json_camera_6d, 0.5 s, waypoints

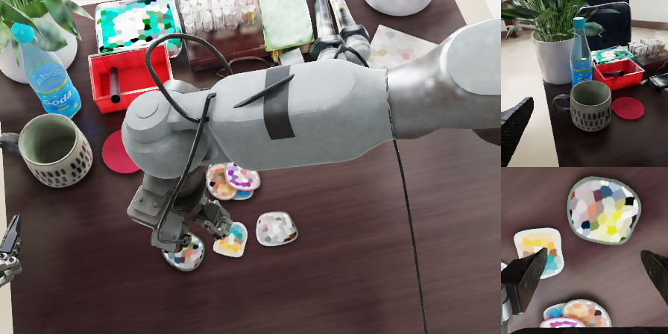R -90 97 913, 1 42 91, -94 -31 15, 82. L -337 56 718, 7 -75 66, 100 5 -5, 100. Camera 908, 0 -42 -91
{"right": {"position": [-0.090, 0.097, 0.913], "rotation": [-0.347, 0.853, -0.389, -0.938, -0.313, 0.150], "gripper": 0.082}, "left": {"position": [-0.337, 0.056, 0.718], "rotation": [-0.004, -0.662, -0.749, 0.998, 0.050, -0.050], "gripper": 0.100}}

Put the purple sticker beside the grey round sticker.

{"right": {"position": [-0.023, 0.012, 0.953], "rotation": [-0.614, 0.717, -0.330, -0.789, -0.557, 0.259], "gripper": 0.083}, "left": {"position": [-0.337, 0.056, 0.718], "rotation": [-0.004, -0.662, -0.749, 0.998, 0.050, -0.050], "gripper": 0.100}}
